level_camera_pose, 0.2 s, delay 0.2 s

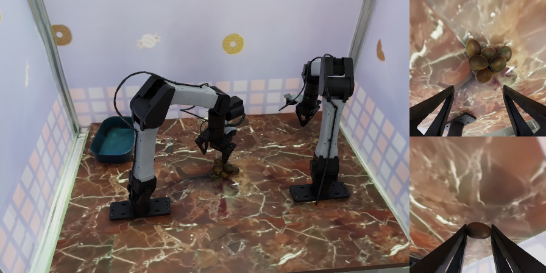R 425 886 1183, 0 100 -2, 64 2 77, 41. L 39 856 936, -1 100 -1, 83 0 -56, 86. Camera 944, 0 63 77, 100 0 0
R606721546500600498564502577041 L510714484499600499583500444086

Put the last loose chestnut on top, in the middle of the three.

R588713546500600502563499578036 L497704495502600501591498459098
